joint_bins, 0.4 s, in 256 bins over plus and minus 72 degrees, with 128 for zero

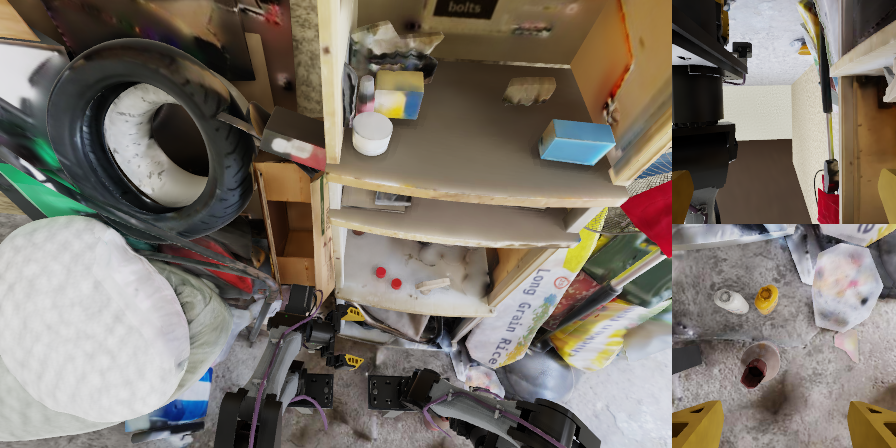R joints -120 129 30 2 -25 -112, -33 -340 351, 42 -12 -90, -19 -98 4, 59. L joints -7 54 17 -39 66 -105, 108 -18 599, -2 -92 -39, 100 -3 1, 92. Camera -120 21 1482, 54 3 -84, 3 -100 -1

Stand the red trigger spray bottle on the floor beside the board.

128 128 128 127 128 129 166 128 128 128 128 128 128 255
